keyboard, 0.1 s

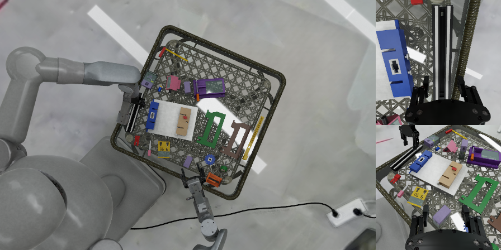R 11 1307 -49, -26 51 82, 95 -3 32, 56. L -235 1429 238, -7 98 -20, -96 -1 28, 49. Camera 1491, 0 99 10, 100 0 0

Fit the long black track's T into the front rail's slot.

R> x1 L> f5
